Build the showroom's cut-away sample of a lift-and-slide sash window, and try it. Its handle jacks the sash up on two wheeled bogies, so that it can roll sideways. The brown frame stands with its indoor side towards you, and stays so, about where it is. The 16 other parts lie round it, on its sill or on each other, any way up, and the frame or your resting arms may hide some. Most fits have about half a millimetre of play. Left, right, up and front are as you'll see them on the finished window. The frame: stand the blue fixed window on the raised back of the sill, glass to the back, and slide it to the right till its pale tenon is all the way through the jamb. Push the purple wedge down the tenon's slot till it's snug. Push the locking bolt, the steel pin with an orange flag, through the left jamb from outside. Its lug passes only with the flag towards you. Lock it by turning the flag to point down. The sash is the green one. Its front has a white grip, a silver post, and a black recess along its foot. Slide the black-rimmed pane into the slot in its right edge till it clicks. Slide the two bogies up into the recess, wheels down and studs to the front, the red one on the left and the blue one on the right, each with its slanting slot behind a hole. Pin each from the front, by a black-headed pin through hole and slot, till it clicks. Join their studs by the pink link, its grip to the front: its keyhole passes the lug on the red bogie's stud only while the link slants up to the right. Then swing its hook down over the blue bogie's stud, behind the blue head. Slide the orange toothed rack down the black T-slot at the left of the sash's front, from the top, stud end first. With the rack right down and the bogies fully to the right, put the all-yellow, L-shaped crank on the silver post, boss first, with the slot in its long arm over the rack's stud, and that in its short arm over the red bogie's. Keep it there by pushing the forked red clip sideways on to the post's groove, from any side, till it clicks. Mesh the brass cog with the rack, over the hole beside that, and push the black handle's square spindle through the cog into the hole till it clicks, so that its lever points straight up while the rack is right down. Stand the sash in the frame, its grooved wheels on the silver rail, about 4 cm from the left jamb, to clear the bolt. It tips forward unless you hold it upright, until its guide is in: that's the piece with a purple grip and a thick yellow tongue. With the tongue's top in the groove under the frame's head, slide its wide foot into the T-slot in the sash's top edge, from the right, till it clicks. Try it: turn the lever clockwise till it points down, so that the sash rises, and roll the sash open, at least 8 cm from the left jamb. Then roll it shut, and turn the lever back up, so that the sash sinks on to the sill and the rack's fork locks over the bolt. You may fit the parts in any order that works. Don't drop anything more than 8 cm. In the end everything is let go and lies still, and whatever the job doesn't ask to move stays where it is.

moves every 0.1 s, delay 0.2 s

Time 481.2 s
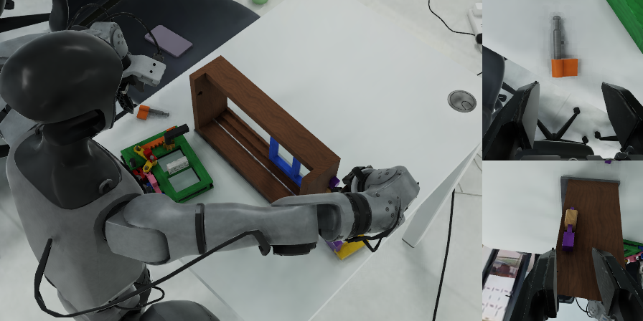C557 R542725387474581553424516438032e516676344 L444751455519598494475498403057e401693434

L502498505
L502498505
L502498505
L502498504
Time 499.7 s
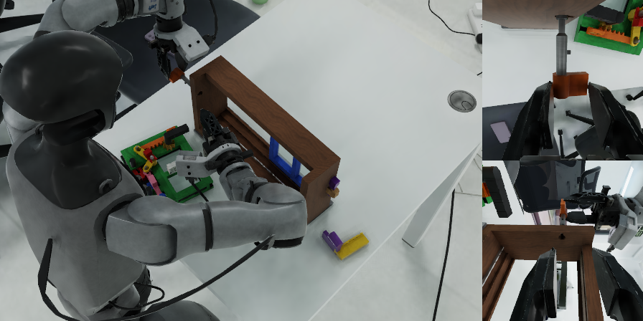C557 R482724426461508592497400508032e514688353 L467729455502597476425485436031e432671436

L502497499
L501498500
L499498502
L497498504501497500490
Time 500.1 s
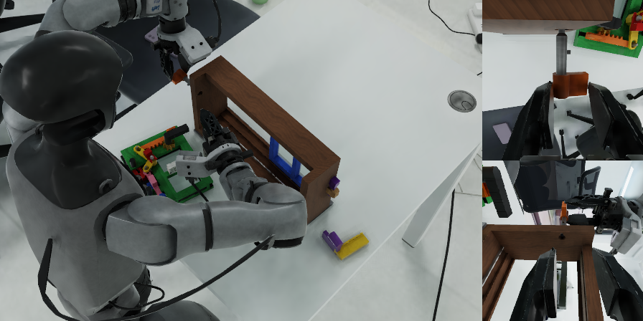C557 R482724426461508592497400508032e514688353 L468729454501597476424485437031e433670435

L496498505
L496498505
L496498505
L497499504
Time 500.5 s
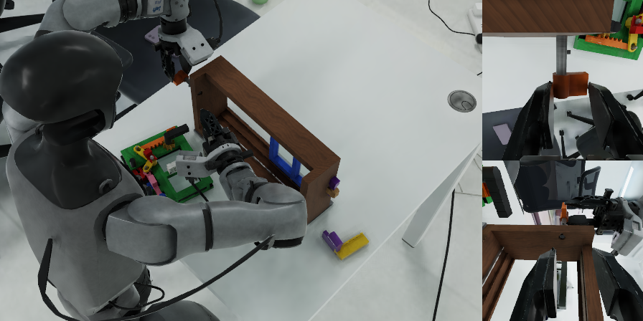C557 R482724426461508592497400508032e514688353 L469729453501597476424485436031e433670435

L498499504
L498499503
L499499503
hold
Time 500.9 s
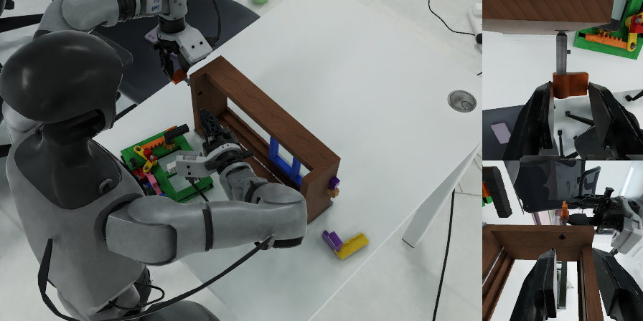C557 R482724426461508592497400508032e514688353 L468728454502597476426485435031e432670436

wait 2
L503501497499500499508
L505502494498500497500
L506503493497500497500
L508503491497500497500
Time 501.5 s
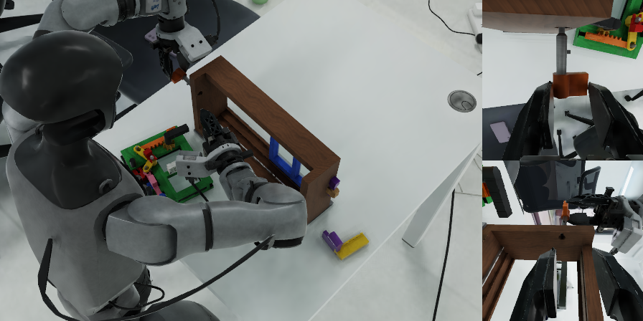C557 R482724426461508592497400508032e514688353 L468728454502597476426485435032e432670436

L509502490
L508502491
L507501493
L506501493
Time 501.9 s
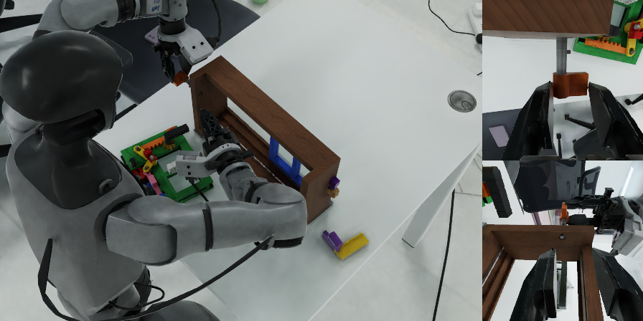C557 R482724426461508592497400508032e514688353 L469729452503597474426485434032e432670436

L506501493
L506501494
L504501495
L504501496
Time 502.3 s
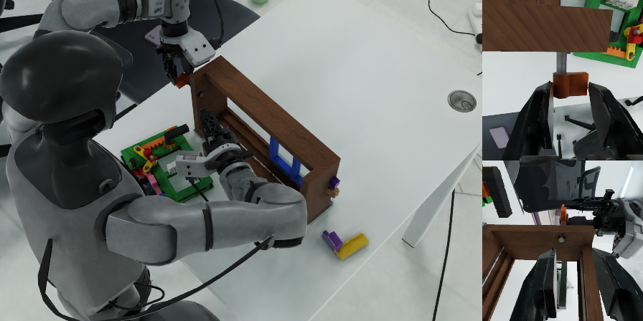C557 R482724426461508592497400508032e514688353 L470729451504596474426485434032e432670435

L503501496
L503501497
L503501497
L501500498
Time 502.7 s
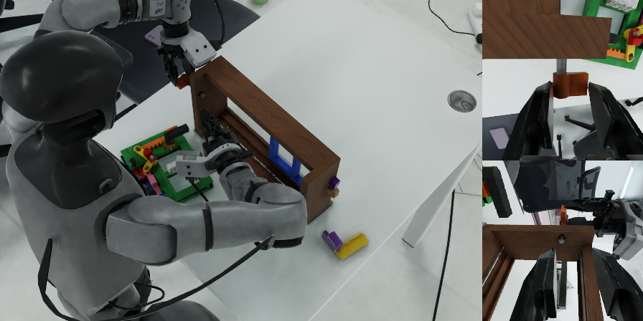C557 R482724426461508592497400508032e514688353 L470729451504596474426485434032e433670435

hold
hold
hold
L502500497
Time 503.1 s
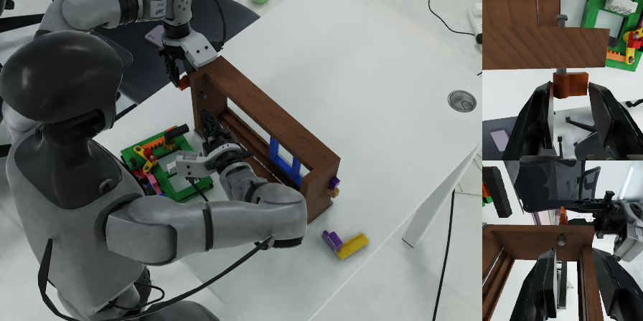C557 R482724426461508592497400508032e514688353 L471729450504596473426485435032e433670435

L505500495
L505500495
L505500495
L505500494
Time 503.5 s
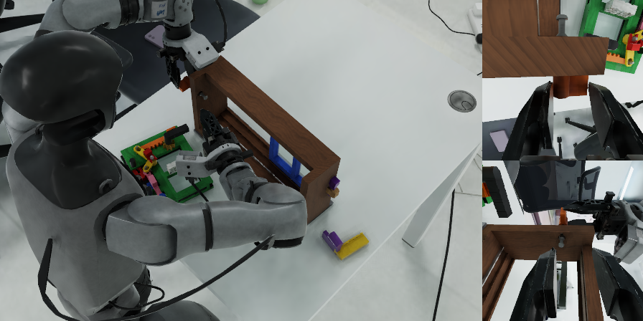C557 R482724426461508592497400508032e514688353 L472729449504596473426485435032e433669435

L506499494
L505499495500502499500
L504499496
L504498496499502498500
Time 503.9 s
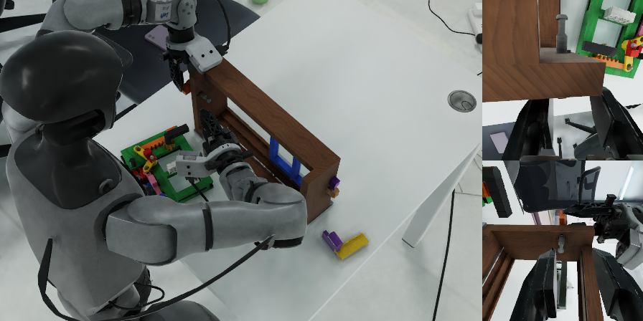C557 R482724426461508592497400508032e514688353 L473729447504596473426485435032e434669435

L504498496
L504498496
L504498496
L504498496
L504498496
L503499496
L503499497
L503499497
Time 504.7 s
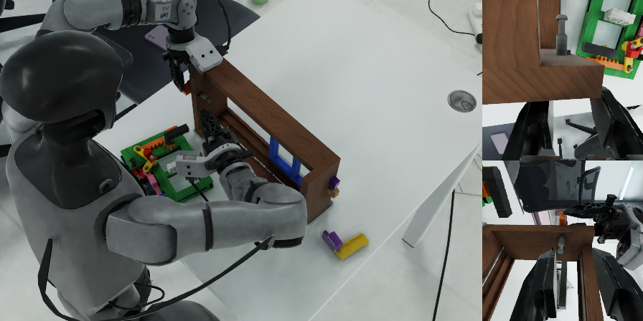C557 R482724426461508592497400508032e514688353 L474729447505596473426485435032e434669435

L502499497
L502499498
L502499498
L502499498
L502499498
L502499498
L502499498
L502499498
L502499498
L502499498
L502499498
L501500499500501500490
L499500500500500500490
L499500501505500494490
L499501501510500489490
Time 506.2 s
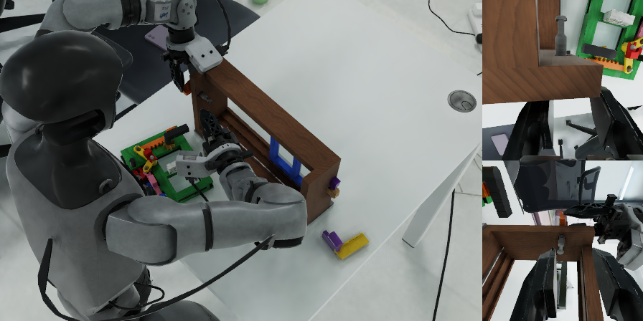C557 R482724426461508592497400508032e514688353 L474729447506596472425486435032e433669435

L500502500514500486490
L500502500516501486490
L500502500516501486490
L500502501516502486490
